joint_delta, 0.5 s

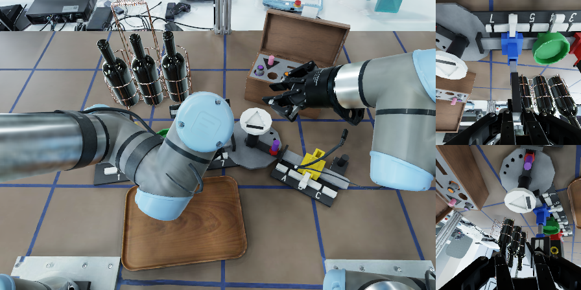R joints 85 -106 142 -161 -52 119, 430 -109 252, 51 58 -64, -85 46 -26, 35. L joints -127 -95 -130 -10 120 145, 432 59 206, 70 11 -70, -16 99 0, 13. Camera 4 6 702, 54 1 -84, 1 -100 -1

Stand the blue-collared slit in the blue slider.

R500500500500500500499 L501463483554498499487
